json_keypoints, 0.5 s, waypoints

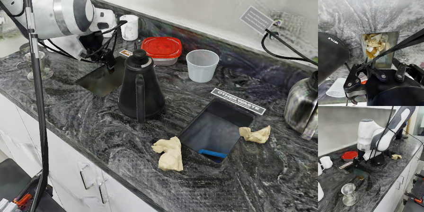R 559 243 54, 24 1 -97, 7 100 2, 88. Camera 65 -401 560, 59 47 -66, 62 -78 0
{"arm": {"points": [530.5, 242.3, 170.4, 555.3, 189.2, 52.5, 563.0, 297.1, 55.1]}}

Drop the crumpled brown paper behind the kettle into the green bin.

{"arm": {"points": [423.0, 100.8, 282.9, 431.4, 54.2, 160.0, 464.8, 156.7, 171.2]}}
